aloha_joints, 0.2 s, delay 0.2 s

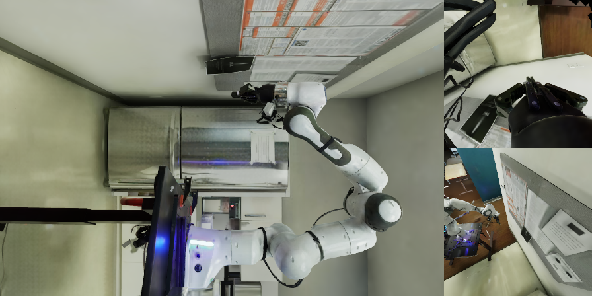R joints 27 11 -11 -126 -33 140 29, 576 96 1182, 23 -32 -92, -12 93 -35, 6. Camera -6 850 1141, 41 -91 -1, 1 -1 100
[0.463, 0.183, -0.200, -2.198, -0.578, 2.442, 0.500, 0.06]

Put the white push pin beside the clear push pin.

[0.528, 0.057, -0.163, -2.405, -0.660, 2.428, 0.755, 0.01]
